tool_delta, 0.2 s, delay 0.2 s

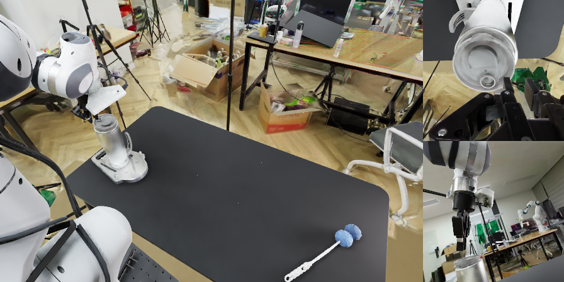R -450 583 719, -25 95 18, -55 1 -84, 18. Camera 901, 0 70 71, 100 0 0

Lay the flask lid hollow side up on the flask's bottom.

R490514421498500501552
